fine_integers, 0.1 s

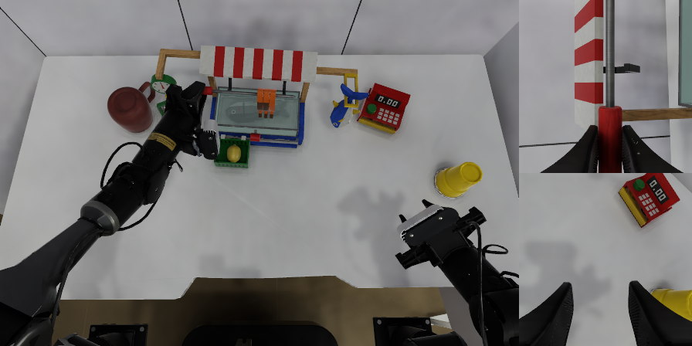R 239 -283 168, 71 8 -70, 48 -78 40, 39. L 477 110 196, 90 -37 -22, -23 2 -97, 16. Camera 127 2 757, 31 -1 -95, -2 -100 0
23858,-28323,16846,25728,9392,11124,3928,47718,11039,19607,-11941,16549,-13953,1582

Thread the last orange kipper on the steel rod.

23859,-28321,16847,25739,9388,11134,3872,49013,11135,18836,-12156,16660,-13786,0
